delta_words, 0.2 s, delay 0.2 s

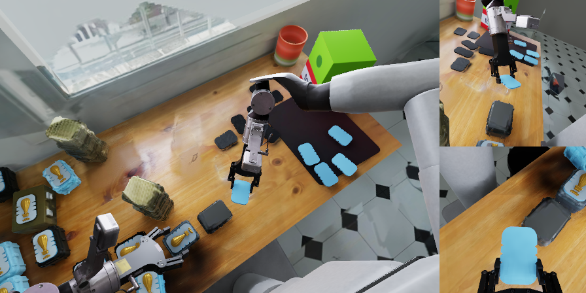R 75 691 204, -16 73 -67, -98 -2 21, 49. L -100 605 40, 72 52 46, 66 -32 -68, 70. Camera 772, 1 90 43, 100 -1 0

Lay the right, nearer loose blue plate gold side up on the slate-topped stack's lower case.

R left 6 up 36 near 8 tipnear 12 cw 13 tipleft 1 close 21 L right 7 up 27 away 8 tipaway 2 ccw 4 tipright 10 open 1
